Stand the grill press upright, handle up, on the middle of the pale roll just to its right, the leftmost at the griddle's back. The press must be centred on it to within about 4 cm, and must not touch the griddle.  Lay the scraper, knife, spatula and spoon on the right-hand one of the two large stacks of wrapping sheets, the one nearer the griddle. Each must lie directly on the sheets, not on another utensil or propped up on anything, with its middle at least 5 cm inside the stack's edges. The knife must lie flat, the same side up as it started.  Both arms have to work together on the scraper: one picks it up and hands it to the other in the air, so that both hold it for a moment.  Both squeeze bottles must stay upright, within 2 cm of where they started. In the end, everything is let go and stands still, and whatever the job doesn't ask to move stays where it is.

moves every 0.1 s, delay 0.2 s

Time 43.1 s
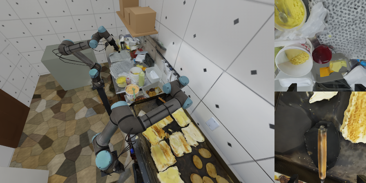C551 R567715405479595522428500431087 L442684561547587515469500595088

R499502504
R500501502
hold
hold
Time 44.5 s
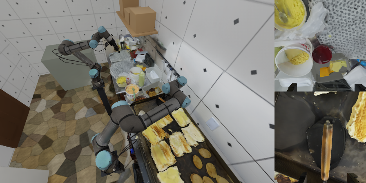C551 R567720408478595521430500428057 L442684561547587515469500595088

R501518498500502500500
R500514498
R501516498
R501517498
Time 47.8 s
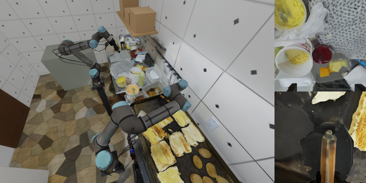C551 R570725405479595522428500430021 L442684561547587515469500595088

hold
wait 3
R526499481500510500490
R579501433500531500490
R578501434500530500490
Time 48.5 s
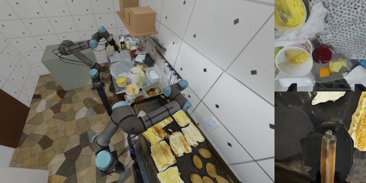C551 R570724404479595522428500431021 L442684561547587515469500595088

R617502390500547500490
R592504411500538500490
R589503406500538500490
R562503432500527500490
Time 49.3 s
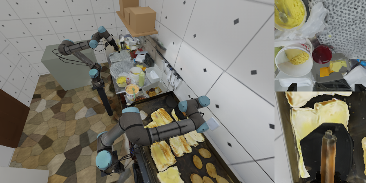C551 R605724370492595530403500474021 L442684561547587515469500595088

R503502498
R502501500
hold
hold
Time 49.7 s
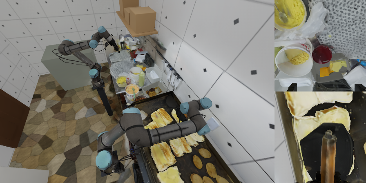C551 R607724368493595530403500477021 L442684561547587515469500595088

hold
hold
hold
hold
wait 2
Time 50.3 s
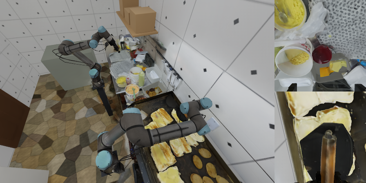C551 R607725368493595530403500478021 L442684561547587515469500595088

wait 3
R500505498
R501511498
R501516497
R502519497
R502517497
R502515498
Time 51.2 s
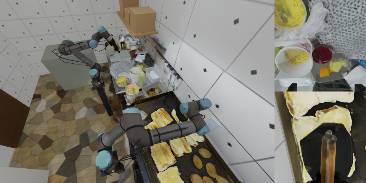C551 R607727368493595530403500477021 L442684561547587515469500595088

R501511498
R501508499
R501506499500500500537
R501504499500500500537
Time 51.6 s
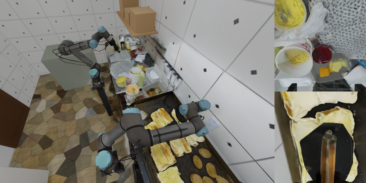C551 R607730368493595530403500477021 L442684561547587515469500595088

R500503499500500500537
R500502499500500500537
R500502499500500500532
R500502499500500500518
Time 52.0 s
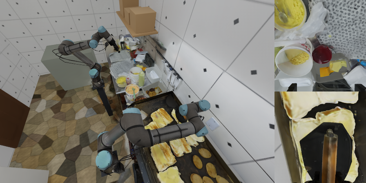C551 R608731368493595530403500477032 L442684561547587515469500595088

R499489499
R498476499
R495465499
R493457498
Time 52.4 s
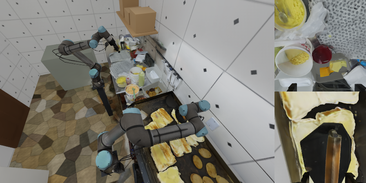C551 R608731367493595530403500477057 L442684561547587515469500595088

R492461498
R491466498
R493476499
R495485499
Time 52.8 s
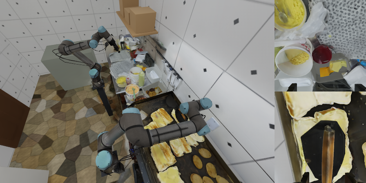C551 R606723367493595530403500477057 L442684561547587515469500595088

R497491500
R498495500
R499496500
R500497500
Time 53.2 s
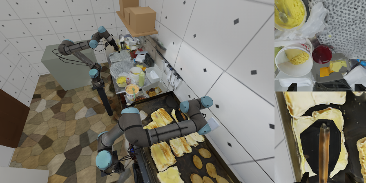C551 R605719367493595530403500477057 L442684561547587515469500595088

R500498500
hold
hold
hold
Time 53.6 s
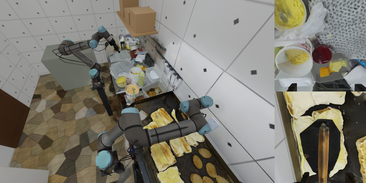C551 R605718367493595530403500477057 L442684561547587515469500595088

hold
R498498500
R492493499500502500500
R483485497500505500500
R470476494501508500500
R457468491501511499500
R442461488501514498500
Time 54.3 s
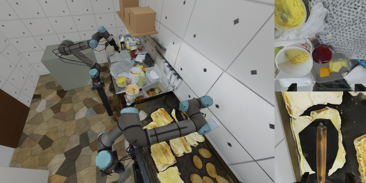C551 R603716366494595530402500479057 L442684561547587515469500595088

R428457484502517498500
R414457481502519498500
R401460478503521498500
R390467476503523498500
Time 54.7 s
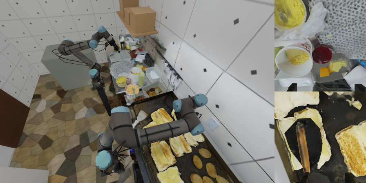C551 R590707364498595531401501489057 L442684561547587515469500595088

R380476474504524498500
R374487473505525498500
R402495479504519498500
R400506479505520498500
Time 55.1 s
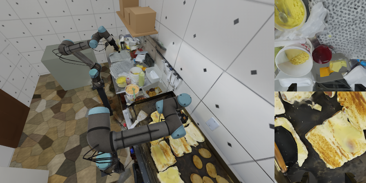C551 R565697358506594533400503508057 L442684561547587515469500595088

R398517478505520498500
R390528476506522499500
R386540475507523499500
R388550476507523499500
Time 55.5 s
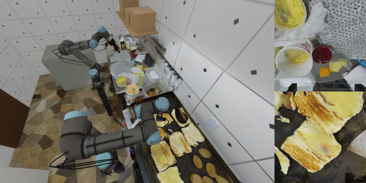C551 R539697353514593535403505525057 L442684561547587515469500595088

R396559478508522499500
R406564480508521499500
R418566483508519499500
R431565485507517499500
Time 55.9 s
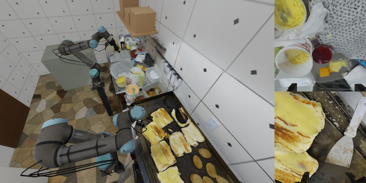C551 R512707347522590537410504543057 L442684561547587515469500595088

R445559488506515500500
R458550491505512500500
R471538494504508500500
R482525496502505500500
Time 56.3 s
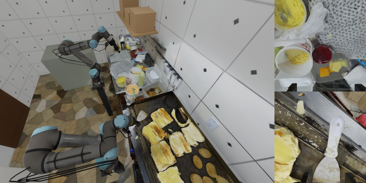C551 R495722344528588539417501556057 L442684561547587515469500595088

R489515498
R495509499
R497505499
R499503500
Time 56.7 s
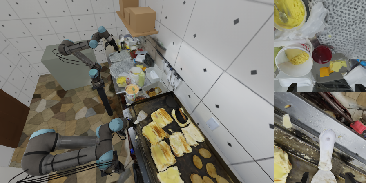C551 R489728343530587540421500561057 L442684561547587515469500595088

R499502500
hold
hold
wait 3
R500506499
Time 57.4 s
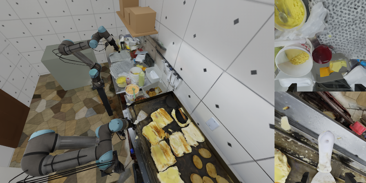C551 R488729343530587539421500561057 L442684561547587515469500595088

R499512497
R499511497
R498514496
R497516496
R496519495
R495521494
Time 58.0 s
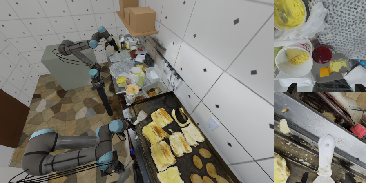C551 R488732342530587539421500561057 L442684561547587515469500595088

R496516495
R496517495500501500500
R496518495
R496520495
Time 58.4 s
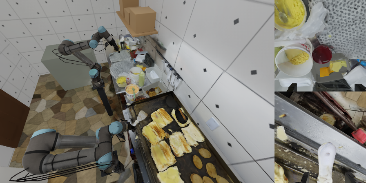C551 R487737341530587539421500561057 L442684561547587515469500595088

R496521495
R497523496
R499523498
R499518499
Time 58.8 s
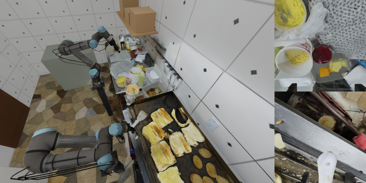C551 R486742340530587539421500562057 L442684561547587515469500595088

R500515500
R500512500
R500509500500500500460
R500507500500500500460
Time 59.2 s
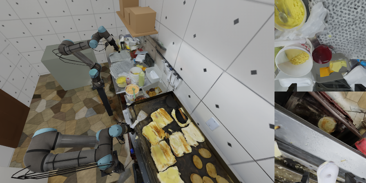C551 R486746339531587539421500562057 L442684561547587515469500595088

R500505500500500500460
R500503500
R500502500500500500460
R500501500500500500465
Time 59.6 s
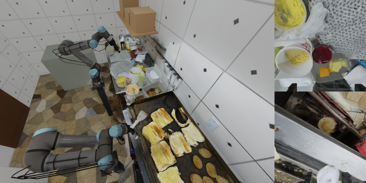C551 R486748339531587539421500562041 L442684561547587515469500595088

R500501500500500500465
R500501500500500500465
R499483502
R497466504
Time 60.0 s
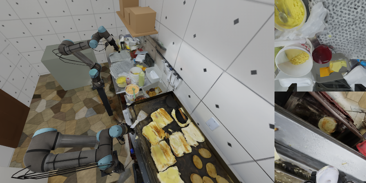C551 R486748339531587539421500562034 L442684561547587515469500595088

R493446512
R489432520500498500490
R482429533500495500490
R475431545501492500490
R469436555501489500490
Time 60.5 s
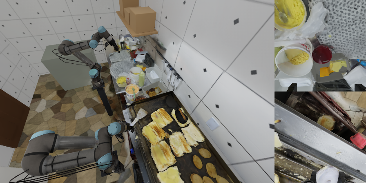C551 R484738342530587539421500561034 L442684561547587515469500595088

R474453546501491500490
R472455551500489500490
R470456555500488500490
R466453561500486499490
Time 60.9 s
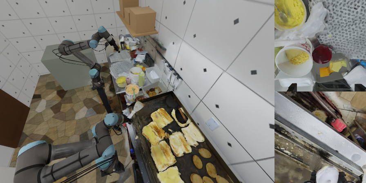C551 R478723353527587542417500555034 L442684561547587515469500595088

R463450567500485499490
R471460553501488499490
R470459554501488500490
R468458556501488500490
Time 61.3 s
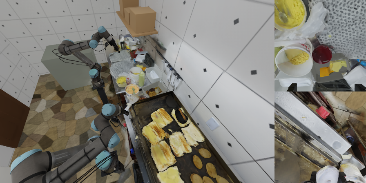C551 R471713366523587544411500546034 L442684561547587515469500595088

R465454562500486500490
R463452565500486500490
R463451566500485500490
R468458556500488500490
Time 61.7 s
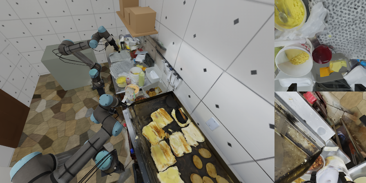C551 R463703380518587546407500536034 L442684561547587515469500595088

R474466545500490500490
R482477530500493500490
R489485518500496500490
R494491510
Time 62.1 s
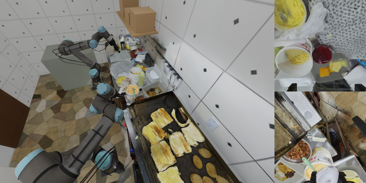C551 R456693394513587548403500526034 L442684561547587515469500595088

R497495505
R499497502
R500498501
R500498500
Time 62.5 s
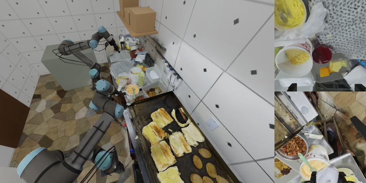C551 R454691397511587548403500524034 L442684561547587515469500595088

hold
hold
hold
L501500499
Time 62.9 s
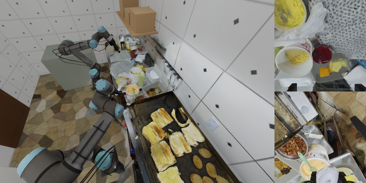C551 R454690397511587548403500524034 L442684561547587515469500595088

L504499495498499500500
L510497489496498500500
L517494481494496501500
L524492472491495501500
L530490463489493501500
L535488454487492502500
L539487444485490503500
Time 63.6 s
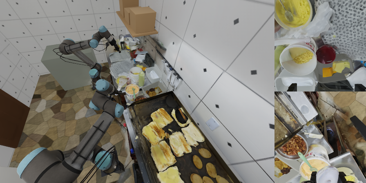C551 R453690397511587548403500524034 L446683557546588512467504594088

L542486435483489504500
L544486425482487506500
L545486416481486507500
L544486408481485509500
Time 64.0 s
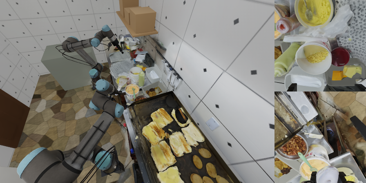C551 R454690397511587548403500524034 L455680544543590505459514590088

L542487400481483510500
L539488392482482512500
L534489386483481513500
L528491380484481514500
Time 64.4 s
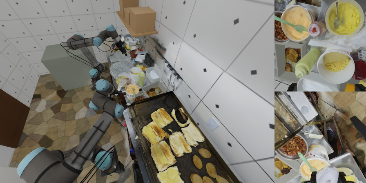C551 R454690397511587548403500524034 L465676523537593496447525581088

L521492376485480515500
L514494373486480516500
L507496372488479517500
L499498372490479518500
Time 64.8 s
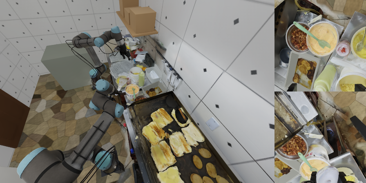C551 R454690397511587548403500524034 L473674495528595488432528568088

L492500374492479518500
L486502377494480517500
L480504382496481517500
L475505388497482516500
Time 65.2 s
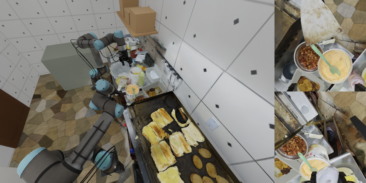C551 R454690397511587548403500524034 L473673465516597483418523552088

L472506396499483515500
L469506405500484514500
L469506415501485512500
L470506427501487511500
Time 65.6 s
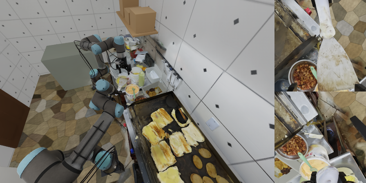C551 R454690397511587548403500524034 L468674438506598482408512538088

L473506439501489509500
L477505452501491507500
L483504465501494505500
L489502478501496503500
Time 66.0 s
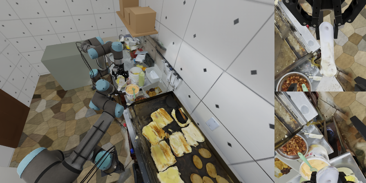C551 R454690397511587548403500524034 L461676419499598483404503528088

L494501487
L497501493
L498500496
L499500498
